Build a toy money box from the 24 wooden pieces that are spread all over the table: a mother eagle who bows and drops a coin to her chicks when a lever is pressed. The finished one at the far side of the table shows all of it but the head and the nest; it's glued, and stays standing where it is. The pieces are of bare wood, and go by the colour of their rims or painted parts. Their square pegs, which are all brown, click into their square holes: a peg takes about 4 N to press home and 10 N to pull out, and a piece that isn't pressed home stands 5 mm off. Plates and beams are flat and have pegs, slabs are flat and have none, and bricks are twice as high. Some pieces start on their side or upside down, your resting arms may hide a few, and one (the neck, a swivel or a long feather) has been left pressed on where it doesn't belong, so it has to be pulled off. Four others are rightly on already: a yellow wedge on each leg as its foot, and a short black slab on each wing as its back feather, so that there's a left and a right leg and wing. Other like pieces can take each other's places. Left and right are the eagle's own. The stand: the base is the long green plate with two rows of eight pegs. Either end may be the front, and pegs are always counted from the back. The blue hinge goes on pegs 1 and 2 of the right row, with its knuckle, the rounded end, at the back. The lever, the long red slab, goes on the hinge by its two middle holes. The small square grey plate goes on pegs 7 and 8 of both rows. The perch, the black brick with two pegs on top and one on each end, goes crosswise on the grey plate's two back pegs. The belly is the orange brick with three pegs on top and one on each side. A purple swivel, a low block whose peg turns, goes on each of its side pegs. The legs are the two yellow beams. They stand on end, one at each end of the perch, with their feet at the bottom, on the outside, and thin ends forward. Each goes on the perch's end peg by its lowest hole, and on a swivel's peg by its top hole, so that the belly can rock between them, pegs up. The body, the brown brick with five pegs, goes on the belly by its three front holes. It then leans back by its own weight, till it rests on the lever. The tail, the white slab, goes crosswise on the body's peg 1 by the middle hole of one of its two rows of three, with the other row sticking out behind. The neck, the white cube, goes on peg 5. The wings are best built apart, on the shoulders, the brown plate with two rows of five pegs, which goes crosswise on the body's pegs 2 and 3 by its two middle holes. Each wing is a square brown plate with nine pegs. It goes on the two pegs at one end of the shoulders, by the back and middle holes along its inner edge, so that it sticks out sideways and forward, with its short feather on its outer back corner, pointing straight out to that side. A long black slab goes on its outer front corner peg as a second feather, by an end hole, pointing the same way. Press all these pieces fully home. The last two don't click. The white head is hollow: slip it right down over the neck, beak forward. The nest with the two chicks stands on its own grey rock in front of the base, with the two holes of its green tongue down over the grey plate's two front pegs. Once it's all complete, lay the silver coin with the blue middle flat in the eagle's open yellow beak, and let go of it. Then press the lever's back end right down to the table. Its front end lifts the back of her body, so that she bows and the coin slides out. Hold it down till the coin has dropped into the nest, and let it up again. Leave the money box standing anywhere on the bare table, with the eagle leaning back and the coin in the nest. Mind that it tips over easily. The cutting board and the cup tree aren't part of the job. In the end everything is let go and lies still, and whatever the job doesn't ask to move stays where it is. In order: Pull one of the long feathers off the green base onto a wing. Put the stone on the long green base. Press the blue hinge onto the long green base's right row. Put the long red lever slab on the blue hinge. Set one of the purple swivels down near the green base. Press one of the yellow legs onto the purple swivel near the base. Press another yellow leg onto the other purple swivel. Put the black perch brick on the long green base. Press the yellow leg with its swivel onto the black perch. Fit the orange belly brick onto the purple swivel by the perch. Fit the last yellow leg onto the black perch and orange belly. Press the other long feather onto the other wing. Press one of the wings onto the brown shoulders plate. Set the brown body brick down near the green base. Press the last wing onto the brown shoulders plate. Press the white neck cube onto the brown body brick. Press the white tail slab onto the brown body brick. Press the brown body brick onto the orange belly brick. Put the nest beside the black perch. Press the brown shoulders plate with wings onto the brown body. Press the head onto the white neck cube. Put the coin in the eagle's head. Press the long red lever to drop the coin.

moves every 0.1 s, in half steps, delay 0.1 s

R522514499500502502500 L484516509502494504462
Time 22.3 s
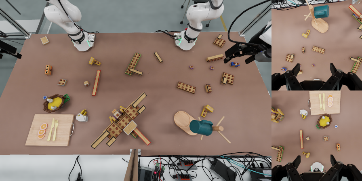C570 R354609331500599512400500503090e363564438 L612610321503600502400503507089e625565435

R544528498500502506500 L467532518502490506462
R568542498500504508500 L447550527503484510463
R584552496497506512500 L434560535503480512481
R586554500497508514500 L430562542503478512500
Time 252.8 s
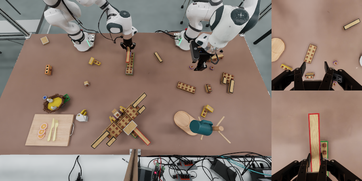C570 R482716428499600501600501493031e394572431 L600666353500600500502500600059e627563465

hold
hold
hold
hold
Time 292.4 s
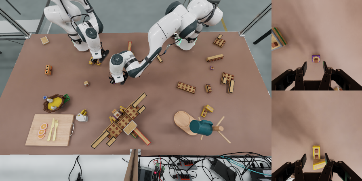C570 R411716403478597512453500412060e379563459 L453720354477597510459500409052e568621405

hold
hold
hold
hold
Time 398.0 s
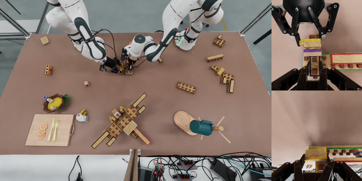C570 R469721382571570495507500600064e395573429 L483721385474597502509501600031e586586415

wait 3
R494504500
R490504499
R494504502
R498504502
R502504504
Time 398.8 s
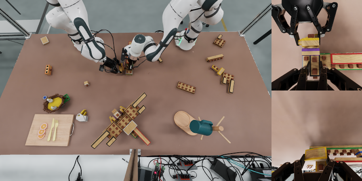C570 R468721381571570494508500600064e395573429 L483721385474597502509501600031e586586415

R504504504
R502504504
R502504502
R500504502
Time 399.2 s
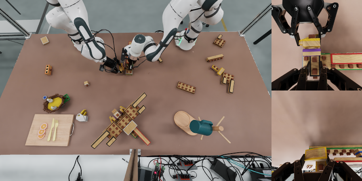C570 R469721382571570495508500600064e395573429 L483721385474597502509501600031e586586415

R500504502
R500504502
R500504502
R500504500
R500504500
R500504500
R500504500
R500504500
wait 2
R502500500
R504500498
R506500498
R508500498
R512498499
R514498497
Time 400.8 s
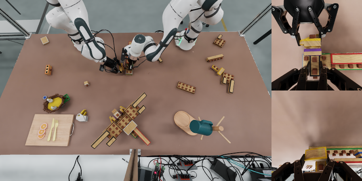C570 R469722382571570495507500600064e395573429 L483721385474597502509501600031e586586415

R514498497
R514498497
R512498497
R512498497
R512498497
R512498497
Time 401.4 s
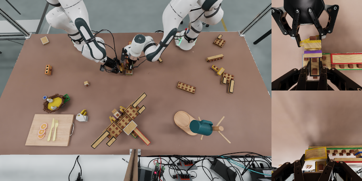C570 R469722382571570495507500600064e395573429 L483721385474597502509501600031e586586415

R510496497
R506496498
R502496498
hold
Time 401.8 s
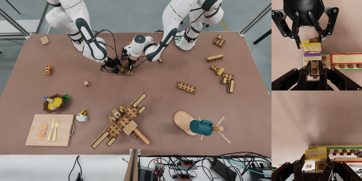C570 R471722382571570495507500600064e396574428 L483721385474597502509501600031e586586415

hold
R506498498
R510498499
R514498499500502498490 L498506502
R520498499 L494508504
R524498499498502496490 L490510505
R528498499 L488512507
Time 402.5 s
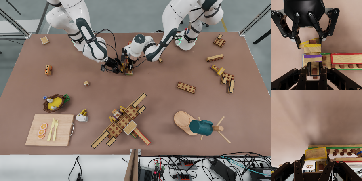C570 R471722382571570494508500600064e396574429 L483721385474597502509501600031e586586415

R530496500498502496490 L484514509502500502490
R532496498 L480516509
R538496498 L477518511
R542496498498502494490 L473520513
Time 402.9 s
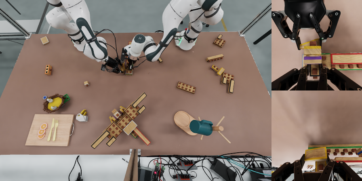C570 R472722382571570493510500600064e396574429 L483721385474597502509501600031e586586415

R542494498498500494490 L473520513
R542494498498500494490 L473520513
R542494498498498494490 L473520513
R542494498498498492490 L473520513
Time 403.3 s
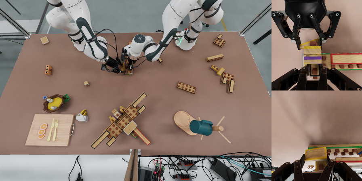C570 R472722382570571491511501599064e397574429 L483721385474597502509501600031e586586415

R542494498500498492490 L473520513
R542494498500498492490 L473520513
R542494498500498492490 L473520513
R542494498500498492490 L473520513
R530496500500498494490 L482514509
R520496499500500496490 L488508507
R516496499 L490506505
R510500501 L494504504500500500490
R504502500500500498490 L498500502
R500504500 L500498500
R496504500
R492506500500500500490
R488508501
R484508501
R484508501
R484508501
R484508501
R484508501
R484508501
R484508501
R484508501
R484508501
R488506501
R494502500
R496500500
R500498500
R500498500500500500526 L500498500500500500514
R500498500500500500526 L500498500500500500512
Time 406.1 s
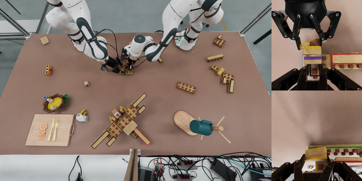C570 R472722382570571491511501599064e397574429 L483721385474597501509501600031e586586415

R500498500500500500526 L500498500500500500512
R498500500500500500520 L500498500500500500507
R496500502500500500507 L498492498
R494502502 L498488496
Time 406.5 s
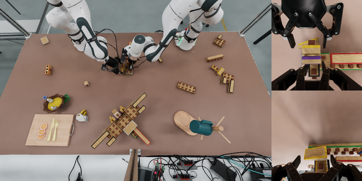C570 R473721382571570491511501599090e397574429 L483722385475597502509500600044e586587415

R494502500 L498488496
R494502502 L498488496
R494502502 L500490498
R496502504 L502492498
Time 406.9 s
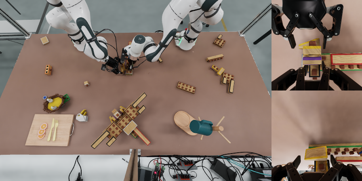C570 R472721381570570491512501599090e397574429 L483722385474597502509500600044e586587415

R496502504 L504494500
R496502504 L504496502
R492498504 L506492502
R490494503 L508490502
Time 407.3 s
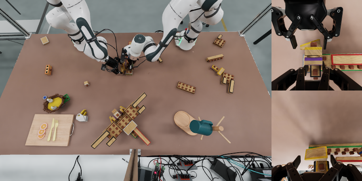C570 R472722382570570491512501599090e396574429 L482721384474596501509501600044e586586415

R484484505 L512480505
R478474505 L516472505
R468460506 L522458507
R460446508 L526448509
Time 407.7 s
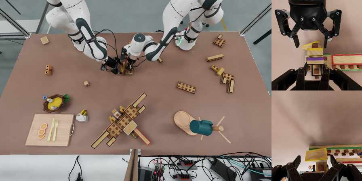C570 R470722382570571491512501599090e396573429 L482718384473596500509502600044e587585416

R451434511 L531440512
R447426515 L535436512
R459436516 L533454512
R473450517 L529474512
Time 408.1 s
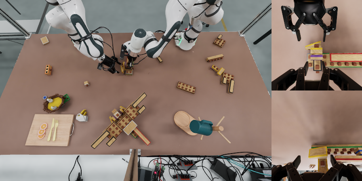C570 R465717381570571490512502599090e391570432 L483709383474597499508503600044e590581419

R487464515 L523494513
R493476514 L517506513
R497484512 L511508511
R497484510 L506504504
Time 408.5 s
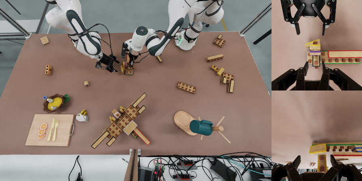C570 R462714382570570489512503599090e387568435 L486707384474597501508502600044e593578421

R498484508
R500484506 L496496500
R500488504 L496496500
R500494504 L496496498
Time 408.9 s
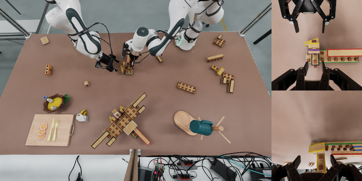C570 R462712383570571491511501599090e386567436 L487708385475597502509501600044e594578421

R500500502 L496498498
L496498496
R502504500 L496498496
R502504498 L496498498
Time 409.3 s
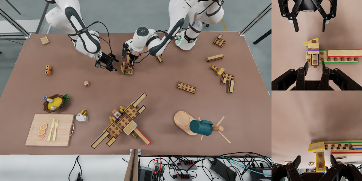C570 R462711383571570491511501599090e384567437 L487707385474597502509501600044e594578421

R502504498 L496498498
R502504498 L496498498
R502504498
R502504498
R502504498
R502504498
R502504498
R502504498
R502504498
R502504498
R502504498
R486484493496496502460
R470464490492490504460
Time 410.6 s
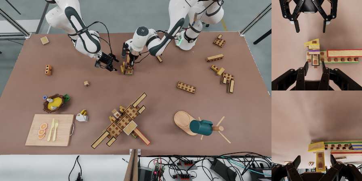C570 R462711383570570491511501599089e384567437 L487707385474597501509501600044e594578421

R447450479484484505460
R429436472476478507475
R425434474474480505491
R413434477474478507500
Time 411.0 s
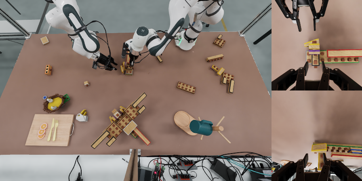C570 R457709380568573494500508600049e381566438 L487707385474597502509501600044e594578421

R407440481472476507500
R413448485474478507500
R409452487474476507500
R404458489472472509500
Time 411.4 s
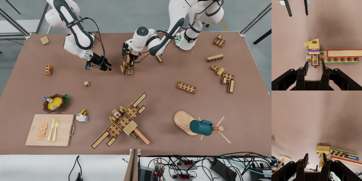C570 R446703375565576494488518598048e373563444 L487707385474597501509501600044e594578421

R408460489474472509500
R404462489474472509500
R402462493474472507500
R404464495476470507500
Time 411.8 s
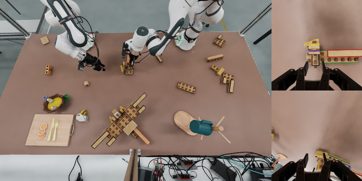C570 R433700372560580494473527593048e366562449 L487707385474597501509501600044e594578421

R400466497476470507500
R400468499476470507500
R398468499476470507500
R426472502482476503500
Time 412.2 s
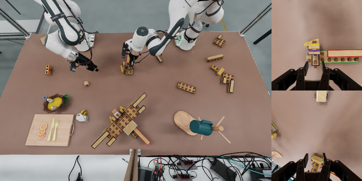C570 R418698370555583495458532585048e361562453 L487707385474597502509501600044e594578421

R426474504484476505500
R422476504484474507500
R408478503482472509500
R424478502484478505500
